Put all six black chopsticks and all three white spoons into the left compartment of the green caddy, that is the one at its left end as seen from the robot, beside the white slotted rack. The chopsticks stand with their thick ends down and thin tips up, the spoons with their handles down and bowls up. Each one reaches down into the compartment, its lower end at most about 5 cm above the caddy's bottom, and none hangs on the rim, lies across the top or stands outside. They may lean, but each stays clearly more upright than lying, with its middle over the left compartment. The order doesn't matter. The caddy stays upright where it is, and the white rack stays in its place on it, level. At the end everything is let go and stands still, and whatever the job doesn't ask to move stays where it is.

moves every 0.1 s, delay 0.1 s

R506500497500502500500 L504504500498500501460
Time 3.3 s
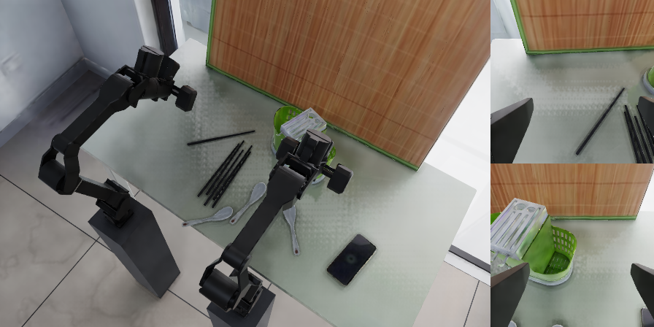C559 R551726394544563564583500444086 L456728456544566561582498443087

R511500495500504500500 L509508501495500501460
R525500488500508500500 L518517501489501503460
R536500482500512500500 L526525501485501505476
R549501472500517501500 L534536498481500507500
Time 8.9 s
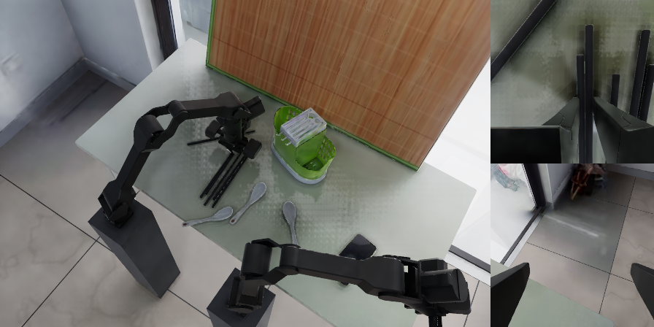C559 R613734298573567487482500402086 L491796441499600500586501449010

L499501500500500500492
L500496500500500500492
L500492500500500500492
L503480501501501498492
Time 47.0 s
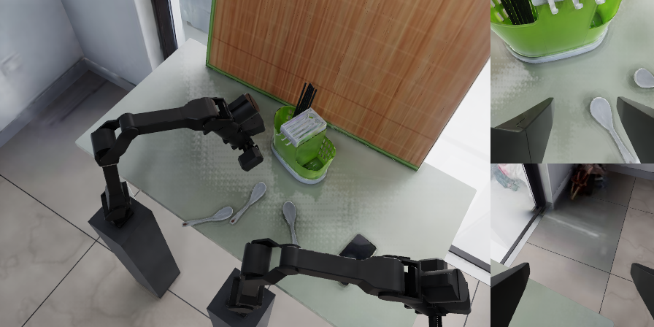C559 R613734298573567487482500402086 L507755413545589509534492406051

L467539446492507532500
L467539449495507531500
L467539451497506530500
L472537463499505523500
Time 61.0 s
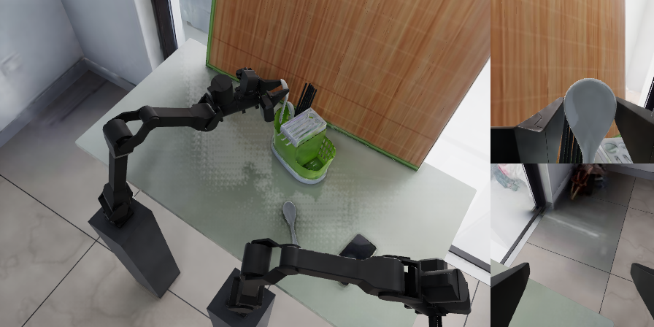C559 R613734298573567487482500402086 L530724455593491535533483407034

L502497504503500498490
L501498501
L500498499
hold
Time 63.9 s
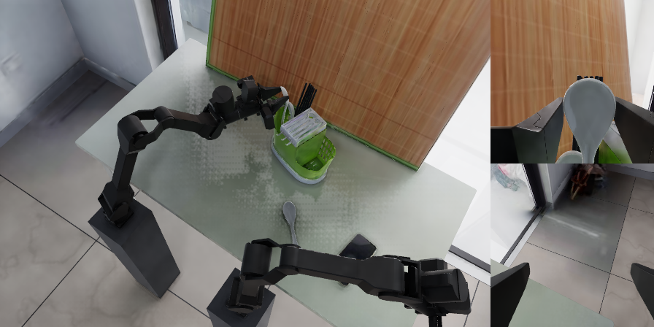C559 R613734298573567487482500402086 L531738457593486534533486406035

L501537501
L500530499
L500526500
L501516500
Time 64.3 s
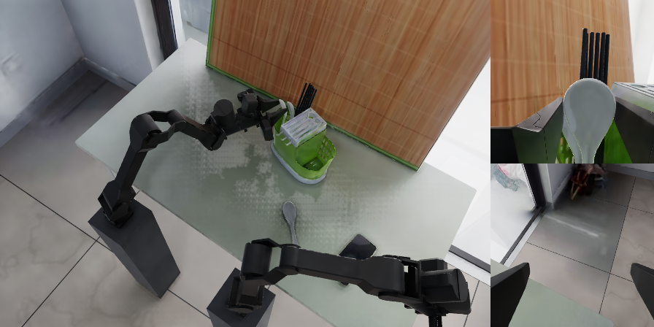C559 R613734298573567487482500402086 L531751457593486534533486406035

L500511500
L500505500
L500502500
hold
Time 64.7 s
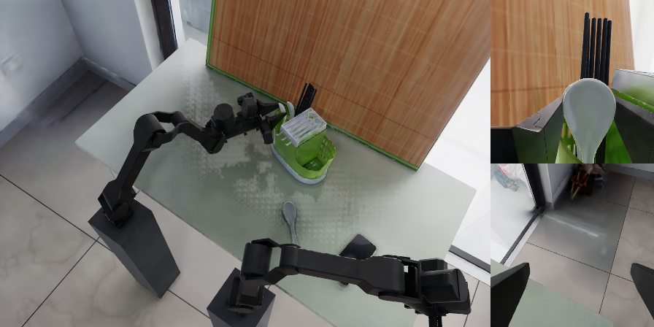C559 R613734298573567487482500402086 L531755457593486534532486406035

hold
L500501500500500500514
L500502500500500500512
L500501500500500500507
hold
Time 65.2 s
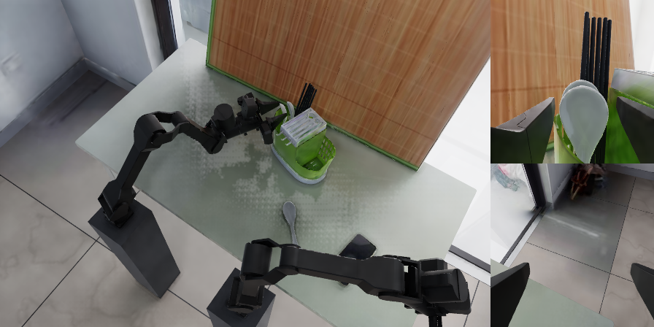C559 R613734298573567487482500402086 L531755456593486534532486406048

hold
hold
hold
hold
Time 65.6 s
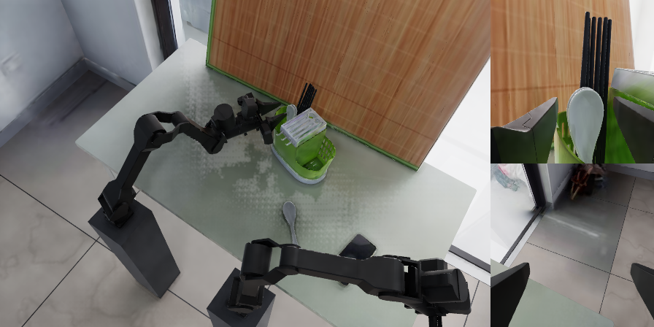C559 R613734298573567487482500402086 L531755456593486534532486406045

hold
L495498498500500500507
L490495495499500500507
L487486483492502503500
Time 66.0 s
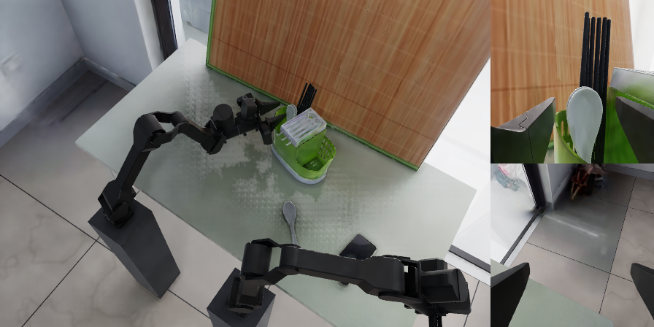C559 R613734298573567487482500402086 L529755456593487534533486406051

L487476473485504504500
L493468459476505507500
L498465449470505510500
L498473446467503513500
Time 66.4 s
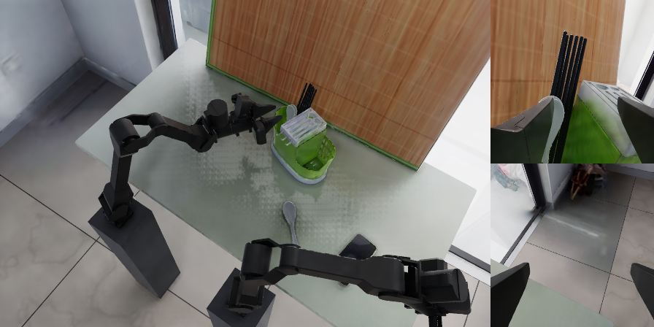C559 R613734298573567487482500402086 L526744444595502531530466411052

L497483447467502515500
L501496451468500516500
L505505453469499517500
L510516456470496519500
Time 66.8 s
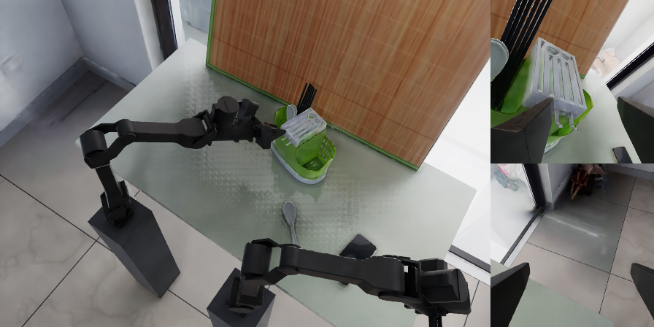C559 R613734298573567487482500402086 L526739422591534522540437433052

L513522459471494520500
L517532461473492522500
L518537462475490523500
L516542463478488525500
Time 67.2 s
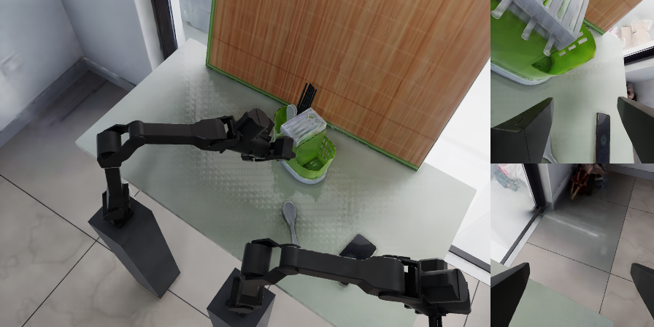C559 R613734298573567487482500402086 L532749406575565511564432464052

L513546465480486526500
L507549471484485527500
L503549477487484527500
L499545486492485523500
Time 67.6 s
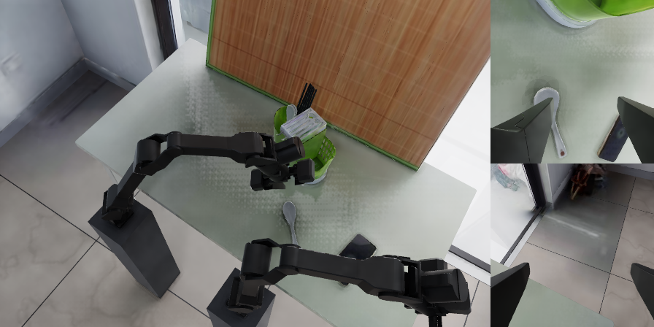C559 R613734298573567487482500402086 L536768393544590503590456495052

L497539491494487519500
L497526496497492513500
L498516499498495508500
L499506500499498503500
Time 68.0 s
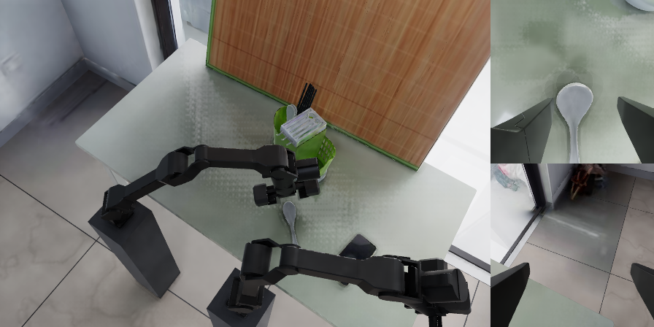C559 R613734298573567487482500402086 L534783389521598502597479512052

hold
hold
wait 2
L501507497
L502515495
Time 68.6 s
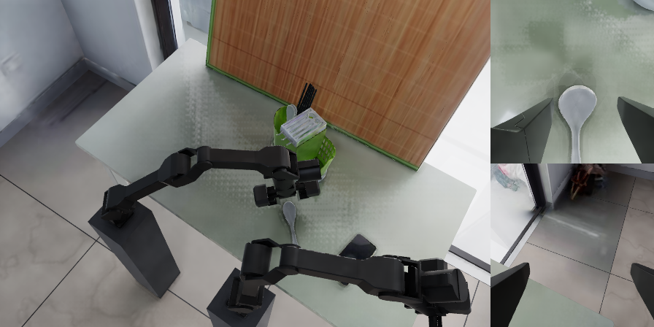C559 R613734298573567487482500402086 L534784389519598502597481513052

L502517494
L501516494
L501512495
L501510496
